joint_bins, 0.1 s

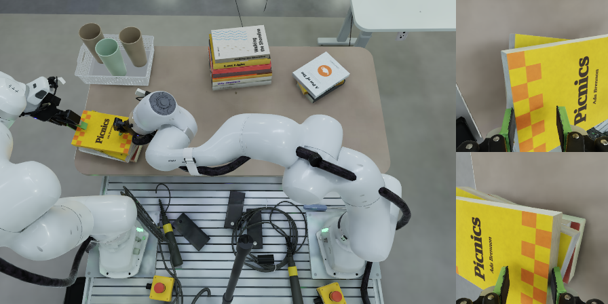R joints 69 33 0 -88 7 153 72, 303 363 125, 17 52 -84, -10 -84 -54, 46. L joints 3 -23 32 -143 -14 107 51, 333 536 128, 1 -51 -86, -21 -84 50, 46. Camera -215 16 1171, 40 0 -92, 0 -100 0

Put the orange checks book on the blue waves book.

129 128 127 127 127 129 128 135 128 127 128 128 128 127 127 134
